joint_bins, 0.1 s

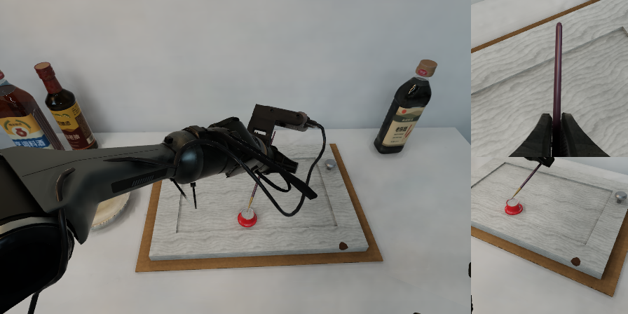R joints 29 0 -16 -1 46 0, 126 -222 199, 77 45 -45, 51 -86 0, 99. L joints -43 117 -86 27 23 -41, 427 -43 111, 60 -28 -75, -42 -91 0, 4. Camera 17 15 540, 70 1 -72, -1 -100 -2

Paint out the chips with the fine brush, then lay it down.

128 128 128 128 128 128 255 128 129 129 130 127 126 0
